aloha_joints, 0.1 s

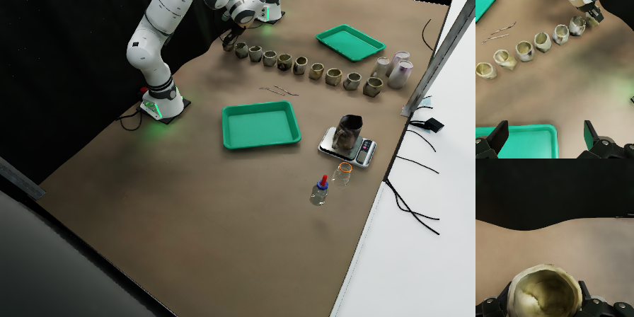R joints 31 44 52 -118 5 138 -109, -33 41 62, -61 -1 -79, -1 100 -1, 77. L joints -3 -19 0 -129 -27 95 123, 383 385 362, -25 -43 -87, -87 50 0, 90. Camera 853 -1139 865, -37 48 -79, 84 54 -6
[-0.047, -0.334, -0.003, -2.244, -0.468, 1.650, 2.142, 1.00, 0.540, 0.770, 0.909, -2.054, 0.087, 2.406, -1.894, 0.85]

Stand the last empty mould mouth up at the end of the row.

[-0.047, -0.334, -0.003, -2.244, -0.468, 1.650, 2.142, 1.00, 0.557, 0.794, 0.889, -2.040, 0.073, 2.418, -1.899, 0.41]
